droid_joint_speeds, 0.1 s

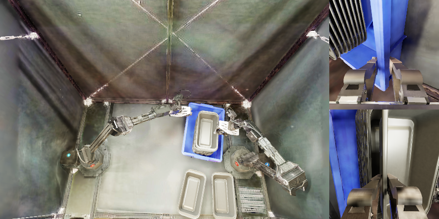R joints -65 -41 52 28 63 25, 145 -296 165, 8 50 -86, 13 86 50, 7. L joints 28 44 -29 -10 33 -51, 305 -147 77, 24 -63 -74, 16 77 -61, 16. Camera -237 15 1239, 44 0 -90, 2 -100 1

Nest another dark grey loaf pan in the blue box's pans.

[0.01, 0.02, 0.08, 0.03, -0.08, -0.01, 1.00, 0.00, 0.00, 0.00, 0.00, 0.00, 0.00, 1.00]
